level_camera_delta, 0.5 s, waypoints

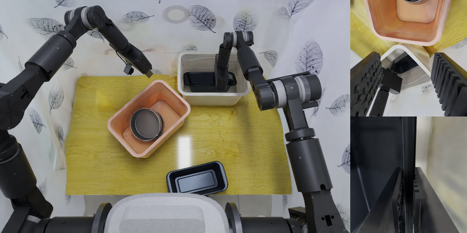R 186 1086 541, 1 98 -21, 0 -21 -98, 7. L -122 817 472, 35 94 -5, -66 28 69, 41. Camera 1182, -1 94 34, 100 2 0

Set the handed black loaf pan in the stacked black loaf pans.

R500384500501500500493 L526528504497524493499
